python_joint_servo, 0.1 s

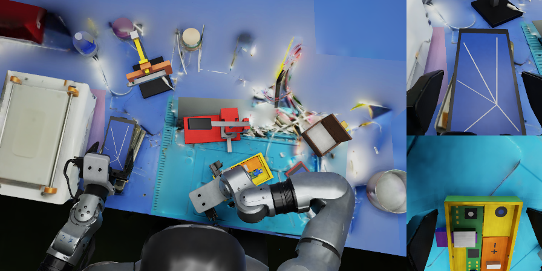R joints -67 -35 86 -34 -8 70 59, 158 -45 21, -5 10 -99, 88 47 0, 81. L joints 24 55 -3 -31 -47 9 12, 230 210 65, 85 -15 -50, -17 -99 -1, 75. Camera 159 8 873, 14 0 -99, 4 -100 1
right.servo_j([-1.174, -0.618, 1.492, -0.596, -0.147, 1.216, 1.026])
right.gripper.move(0.081)
left.servo_j([0.425, 0.959, -0.046, -0.546, -0.826, 0.156, 0.204])
left.gripper.move(0.075)

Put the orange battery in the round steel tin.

right.servo_j([-1.211, -0.665, 1.440, -0.712, -0.132, 1.308, 1.077])
right.gripper.move(0.082)
left.servo_j([0.517, 1.012, 0.030, -0.669, -0.860, 0.161, 0.221])
left.gripper.move(0.076)
